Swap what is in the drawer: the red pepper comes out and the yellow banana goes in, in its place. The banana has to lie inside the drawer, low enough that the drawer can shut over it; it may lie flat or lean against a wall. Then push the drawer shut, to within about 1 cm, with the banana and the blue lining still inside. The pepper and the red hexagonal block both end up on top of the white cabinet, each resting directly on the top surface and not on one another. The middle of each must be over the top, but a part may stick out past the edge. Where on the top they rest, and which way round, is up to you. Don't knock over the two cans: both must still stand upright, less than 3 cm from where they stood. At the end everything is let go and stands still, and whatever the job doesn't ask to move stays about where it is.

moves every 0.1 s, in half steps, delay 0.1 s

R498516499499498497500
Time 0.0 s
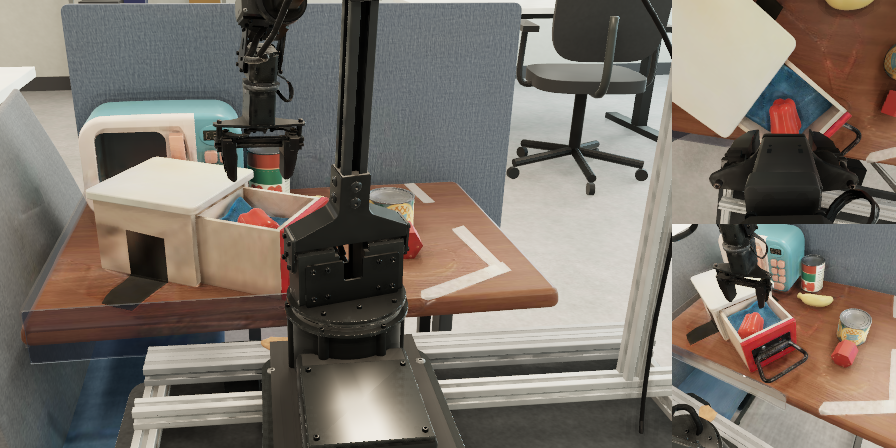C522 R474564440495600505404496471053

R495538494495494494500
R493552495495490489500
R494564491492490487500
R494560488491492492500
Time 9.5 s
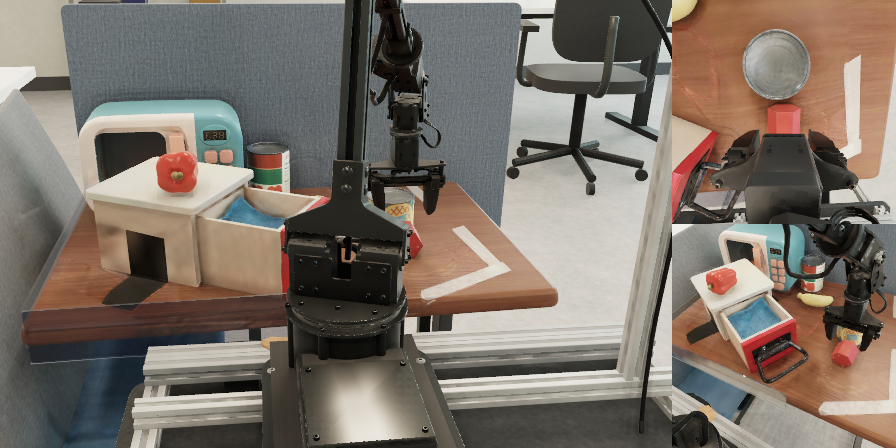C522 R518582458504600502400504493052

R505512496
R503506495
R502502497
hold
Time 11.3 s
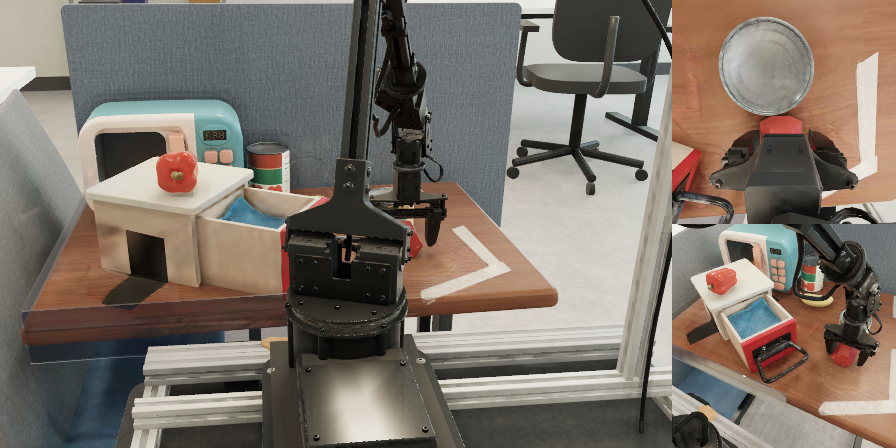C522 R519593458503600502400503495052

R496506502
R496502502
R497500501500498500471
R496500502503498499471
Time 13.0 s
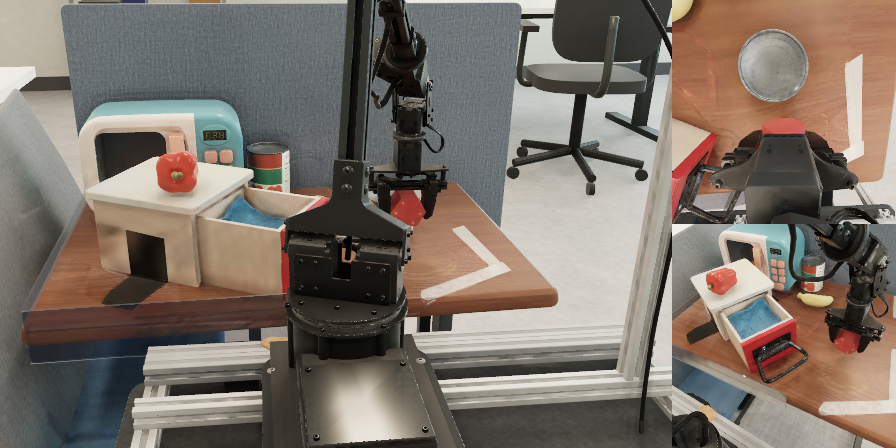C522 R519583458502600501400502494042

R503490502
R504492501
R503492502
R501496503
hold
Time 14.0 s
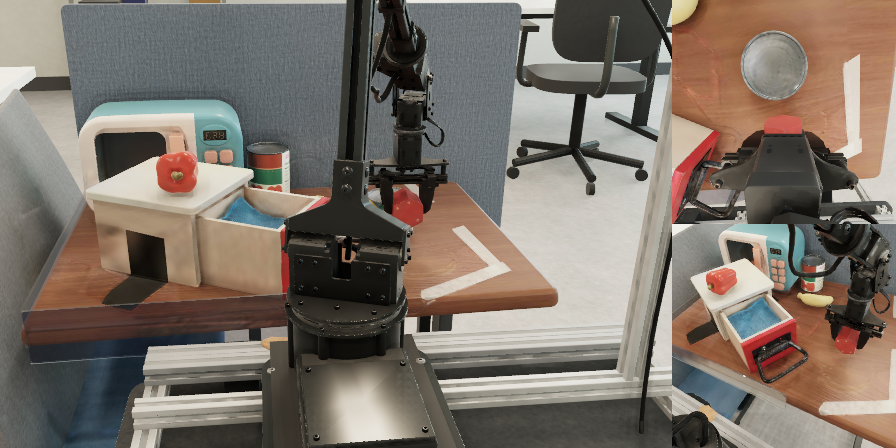C522 R519581458502600501400502494037

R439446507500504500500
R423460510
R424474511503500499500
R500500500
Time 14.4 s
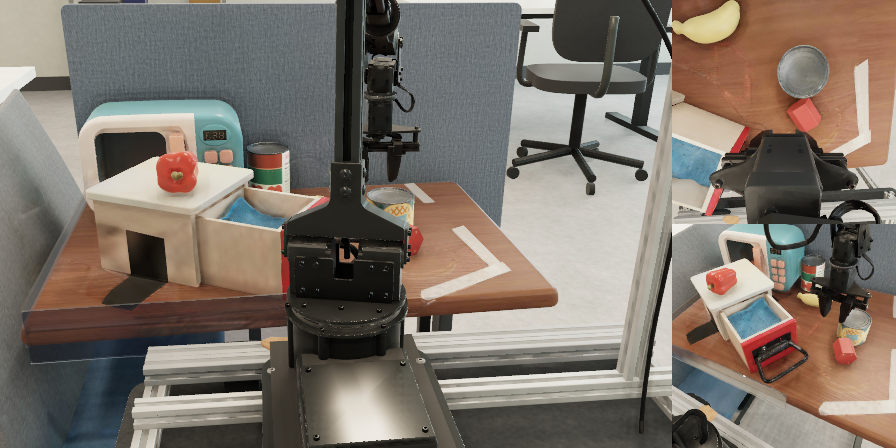C522 R508570460502600502400502497025

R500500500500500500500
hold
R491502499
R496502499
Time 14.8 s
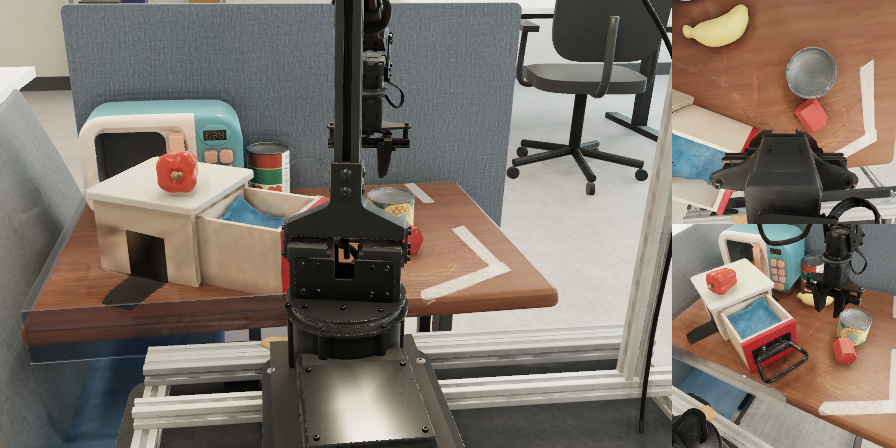C522 R507570460502600502400502498025

hold
R498502499
R507512500500486500529
R517522500500474500529
R526530498498468499517
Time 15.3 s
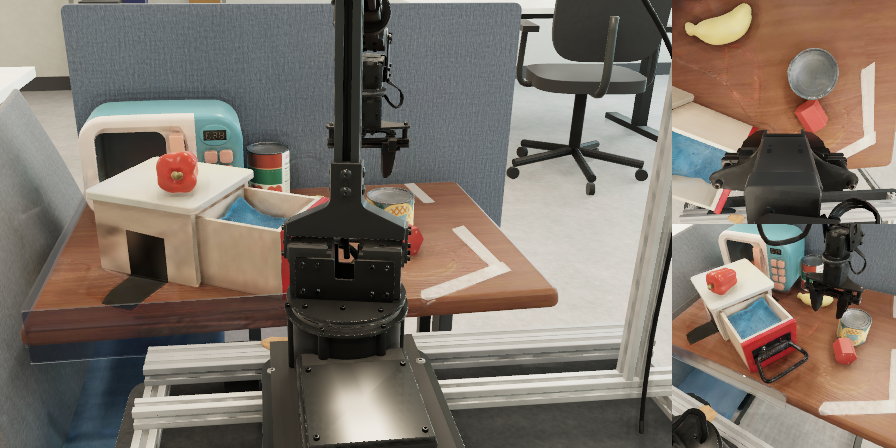C522 R506570460502600503400502492044

R528532498500468500500
R532540496497470501500
R533540494496470499500
R521528495496482499500
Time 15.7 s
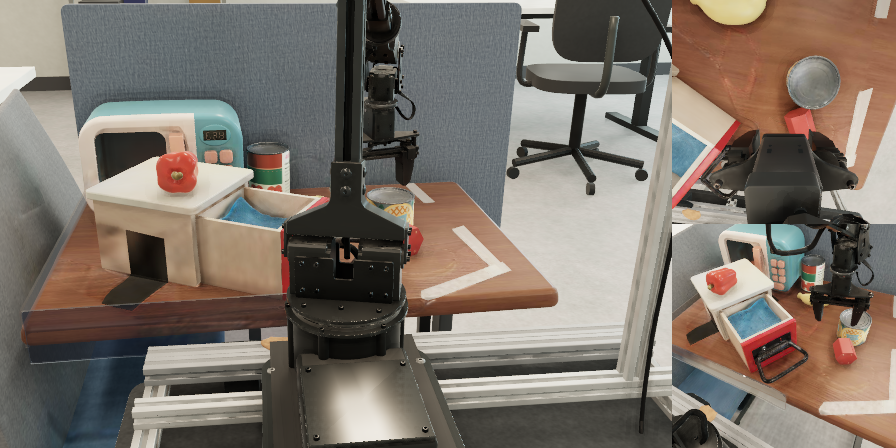C522 R511574460503600504406504466052

R519528494497486501500
R519528496497482501500
R521528495496484502500
R515522496497488501500
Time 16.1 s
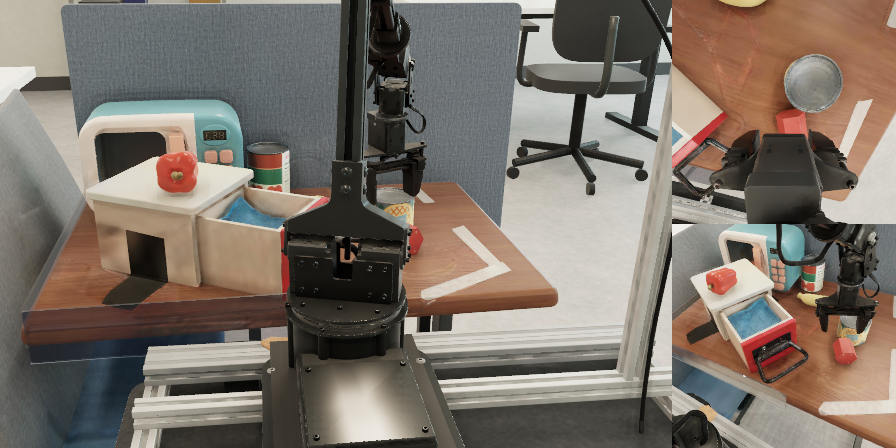C522 R514578459503600504412504453052

R511520495497492501500
R511522495499490502500
R511524495499490502500
R511524495497492501500
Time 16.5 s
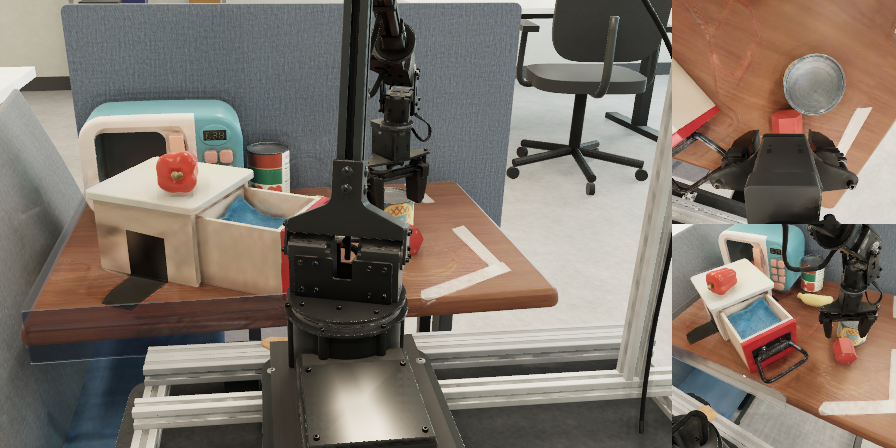C522 R515580459503600504416505445053

R508522496497494501500
R506516495
R506510495
R505510496
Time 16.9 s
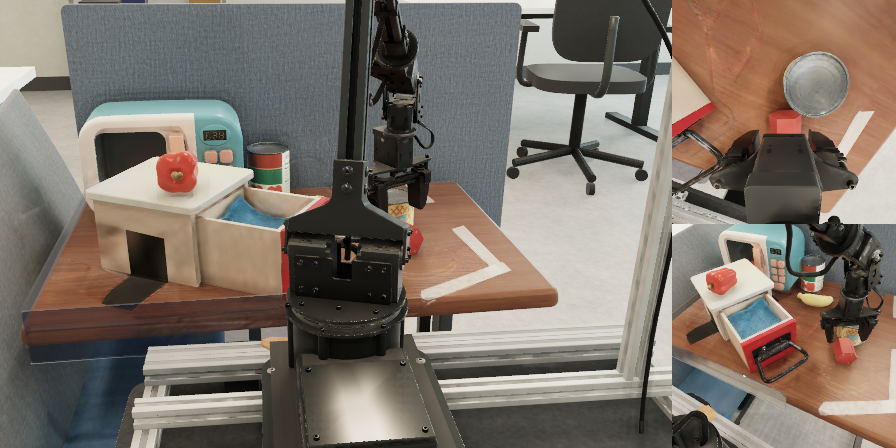C522 R516582459503600504418505442053

R503510495
R503510495
R504508498
R504506498
R502504497
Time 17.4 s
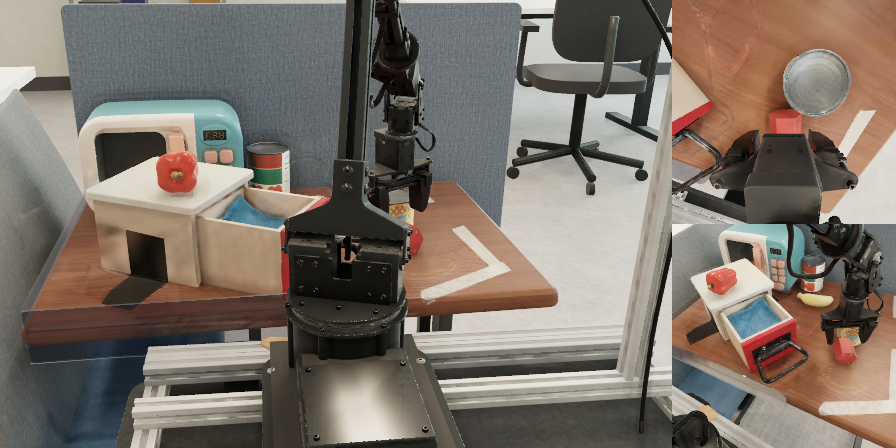C522 R516583458503600503418504443053

hold
hold
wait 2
R502512501
R503526502502498501500
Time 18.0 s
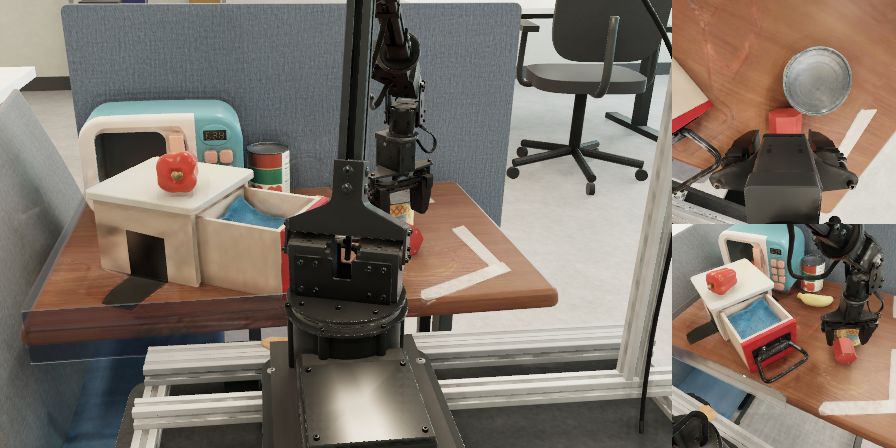C522 R517583458503600503418504442053

R504536501
R501540498
R499534497
R498530499
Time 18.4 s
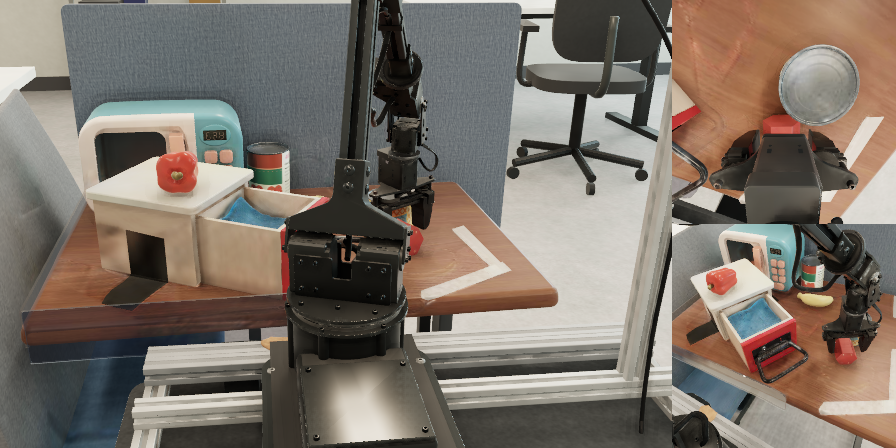C522 R517590459503600504419505442053

R498522499
R498516499
R498506499
hold
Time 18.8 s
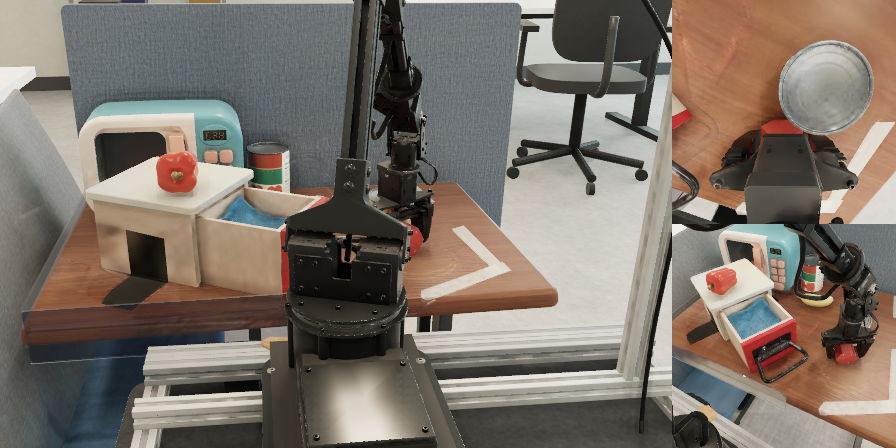C522 R517594459503600504419504442053

R498502499499498502471
R498502499499498502471
R500500500500500500483
R500500500500502500484
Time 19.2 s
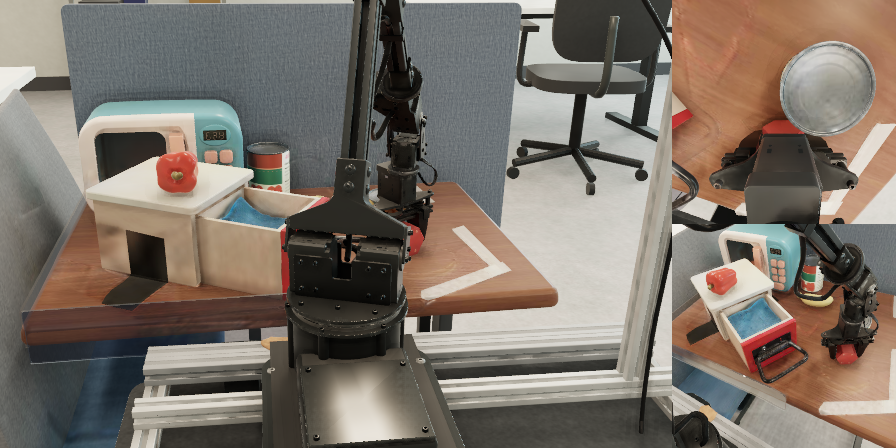C522 R517594459502600504419504441041

R500500500498500499484
R501488498
R500474500
R502454504
R502438504
R504434508
R505440506
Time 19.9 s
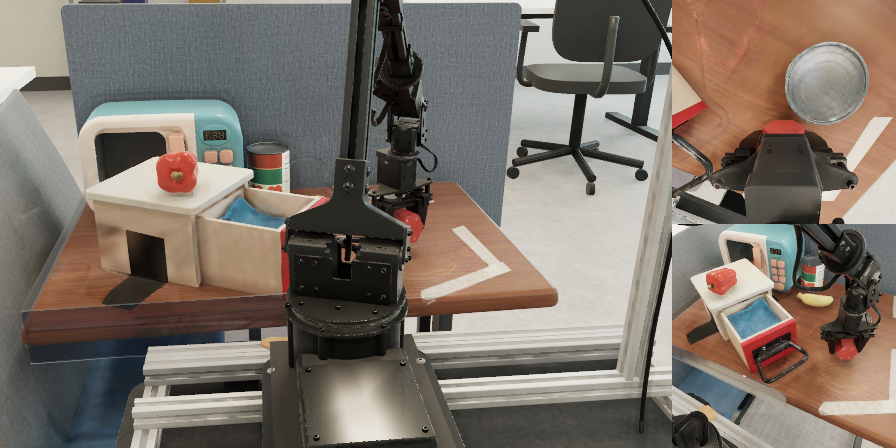C522 R517588458501600501420501441041

R504462505
R505480506
R503490502
R503492502
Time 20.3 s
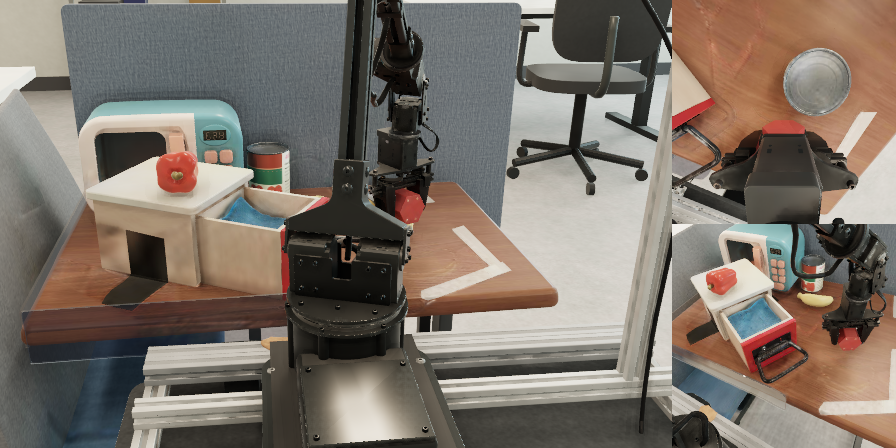C522 R517583458501600502420502440041

R503492502
R503492502
R502492501
R502494501
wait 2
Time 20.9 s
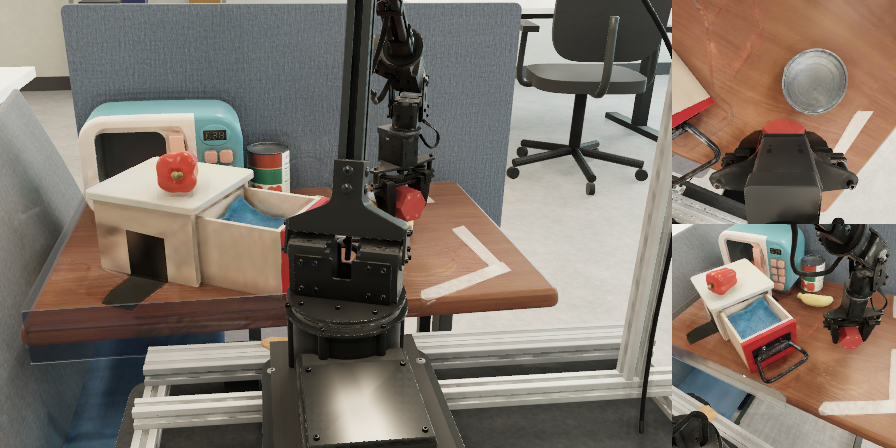C522 R517582458502600503420503440041

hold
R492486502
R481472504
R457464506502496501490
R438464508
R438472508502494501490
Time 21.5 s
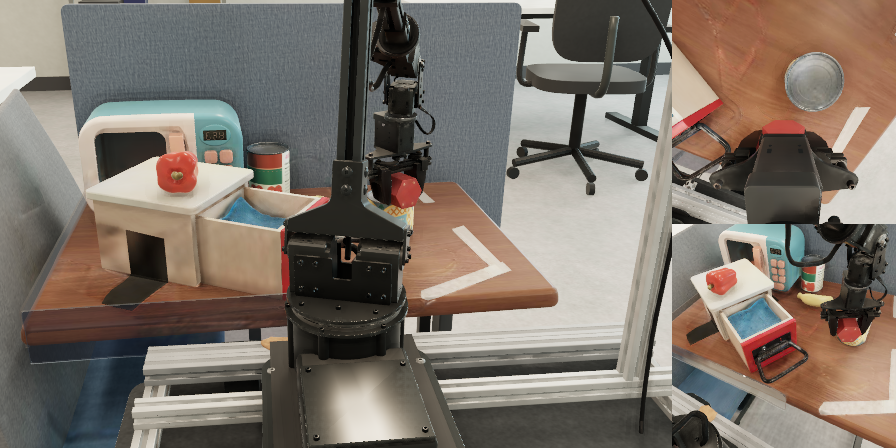C522 R516577458502600502418503443041

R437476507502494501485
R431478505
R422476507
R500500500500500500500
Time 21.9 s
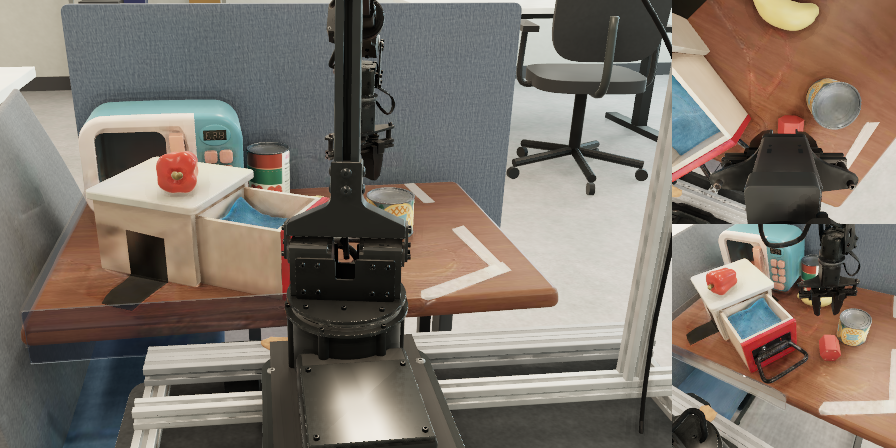C522 R502571460501600503419503442024

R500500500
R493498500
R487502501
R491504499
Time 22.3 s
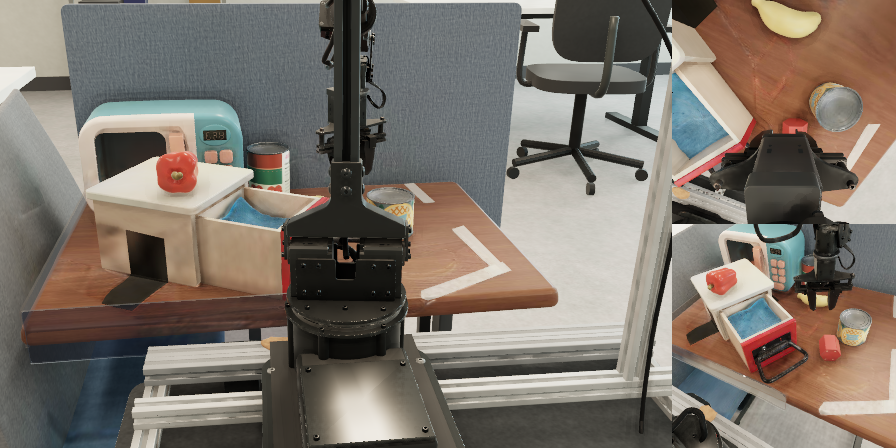C522 R501570461501600503418503443024

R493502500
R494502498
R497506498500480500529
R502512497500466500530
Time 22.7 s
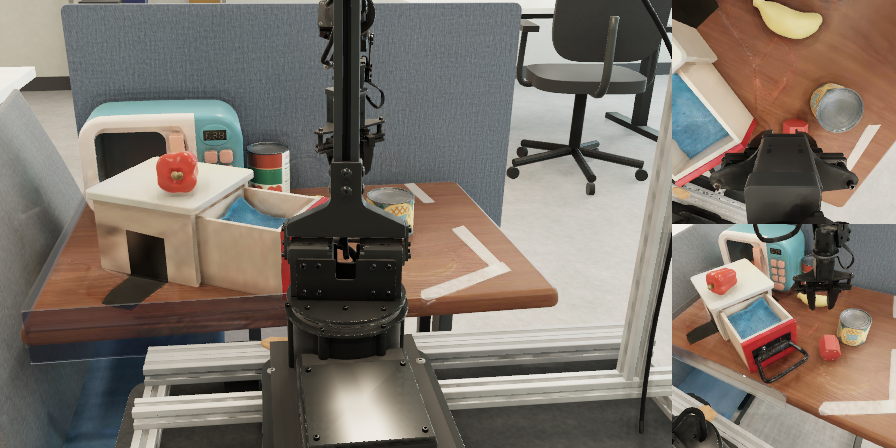C522 R501570461501600504419503442030

R506514495500460500517
R507516493499462502500
R508518491497464501500
R509518494499462502500
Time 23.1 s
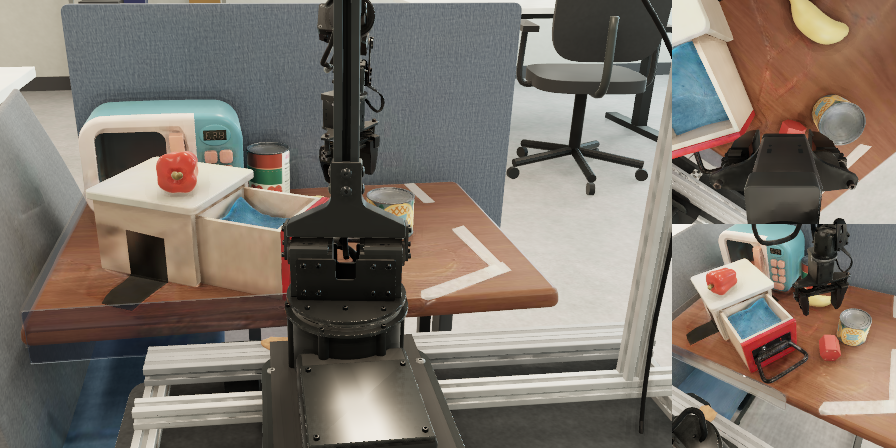C522 R501571459501600503439503421052

R512518494499464502500
R515516493500466500500
R513516492500464500500
R512518494499464502500
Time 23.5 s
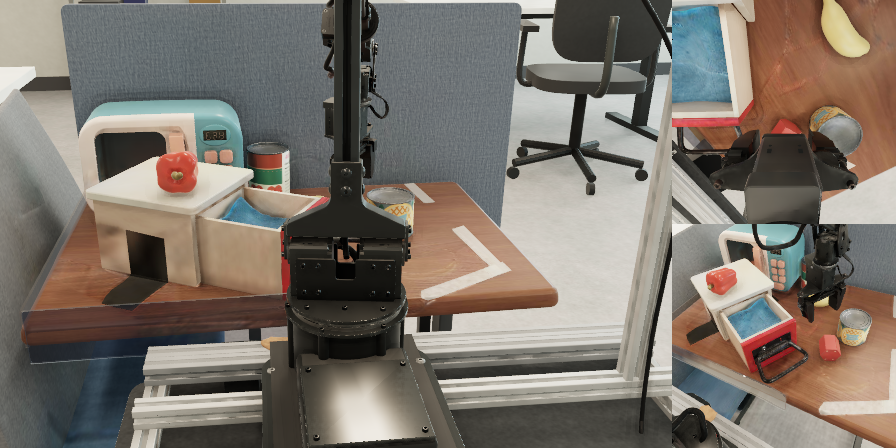C522 R503573458500600504463504407052

R513518495499464502500
R512520494497464501500
R513522492498464499500
R513520492498464499500
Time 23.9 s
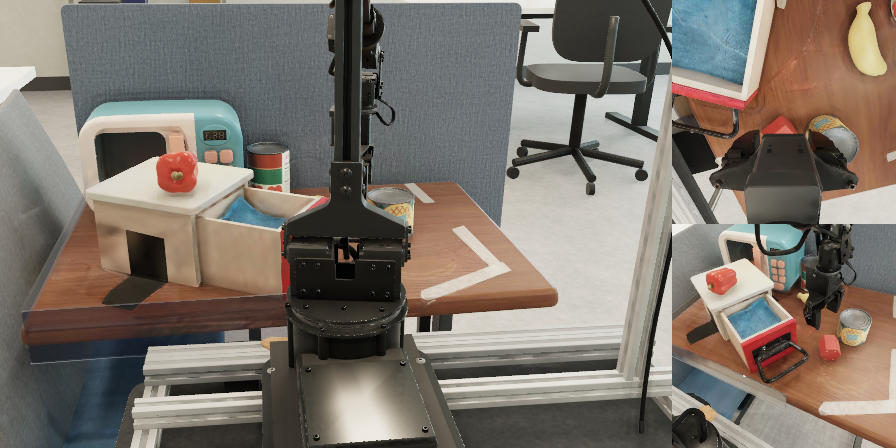C522 R505575456499600505491505401052

R513520492497464501500
R515522493497464501500
R515522493498464499500
R515522493498464499500
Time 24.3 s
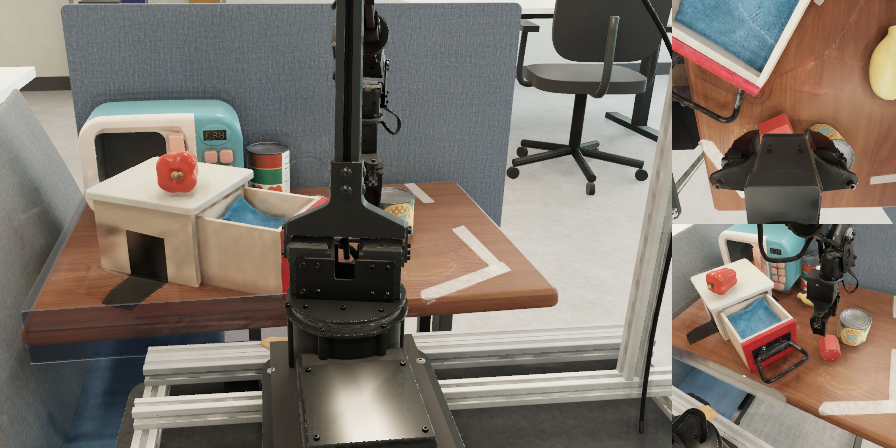C522 R507578455499600504518505402052

R513522492497466501500
R513522492497466501500
R510518492497478501500
R507518493498482499500
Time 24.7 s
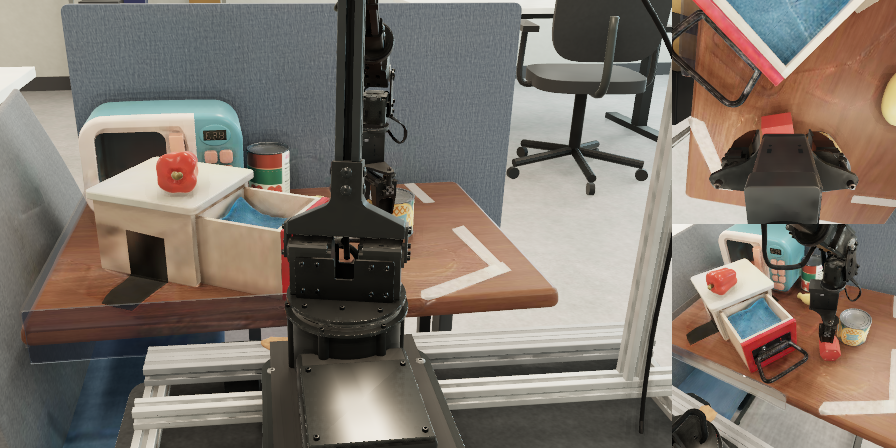C522 R509580454498600504542504409052

R506520495498476499500
R507522493497476501500
R505514496499488502500
R505510496
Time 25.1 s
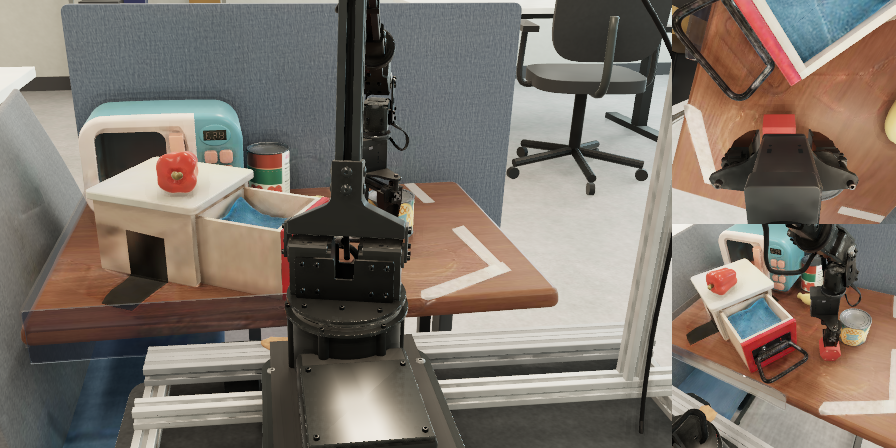C522 R510582454499600504555504416052

R505508496
R503508495
R502508497
R504508498
R502506497
hold
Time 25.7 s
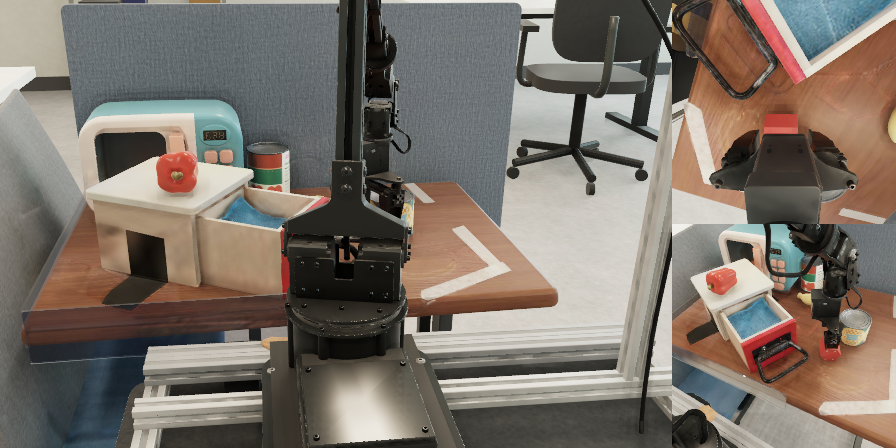C522 R511583454498600503555504417052

hold
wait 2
R504512501
R506526499
R505536496
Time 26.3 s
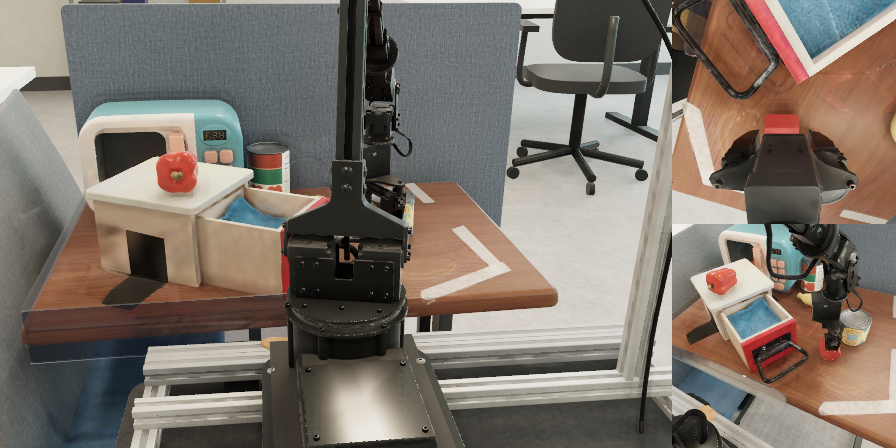C522 R511585454499600504555504417052

R502536497
R501530498
R501526498
R500520500
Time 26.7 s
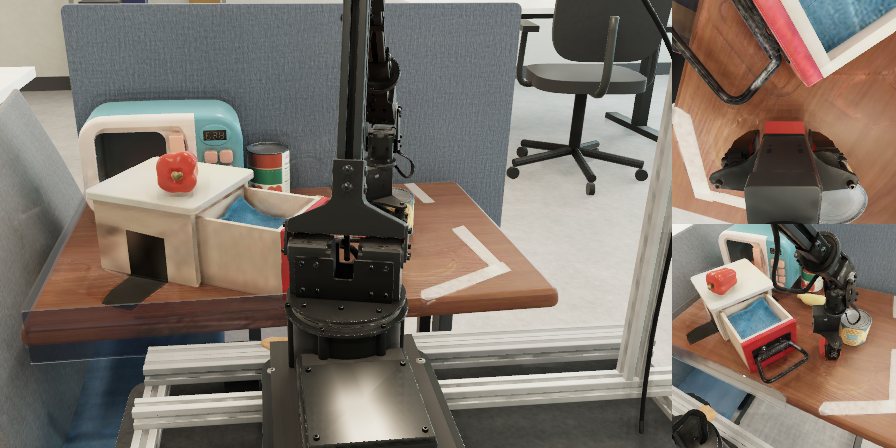C522 R512591454499600503555504417052

R499514497
R499506497498500499473
R498502499498500499473
R498500499498500499485
